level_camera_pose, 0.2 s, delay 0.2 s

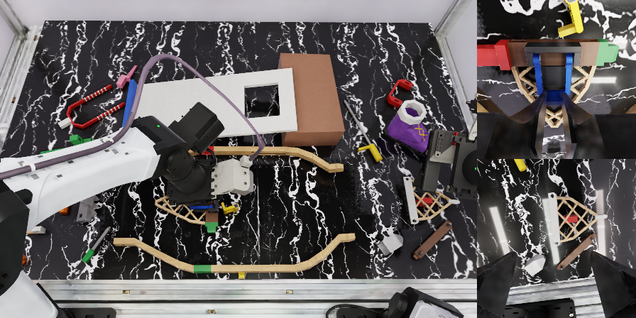R 374 569 241, 7 86 51, 99 0 -13, 86. L -87 689 255, 28 96 -1, 1 -2 -100, 16. Camera 724, 1 89 45, 100 -1 0
R593642310507586551599500487086 L478672314528596499501498400016

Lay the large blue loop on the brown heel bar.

L479672314528596500501499400000
